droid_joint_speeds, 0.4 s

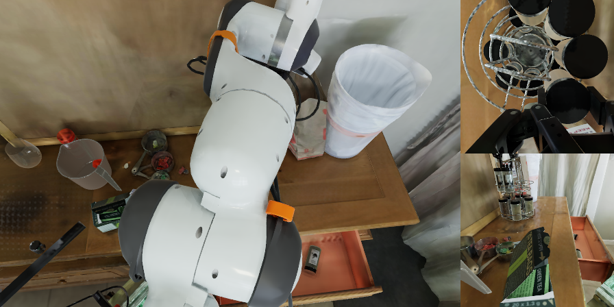R joints 17 22 6 -83 4 102 60, 602 273 241, -8 7 -99, 61 79 1, 44. Camera 139 -4 896, 37 32 -87, 66 -75 0

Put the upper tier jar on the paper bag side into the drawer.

[0.00, 0.00, 0.00, 0.19, 0.00, -0.19, 0.01, 0.95]
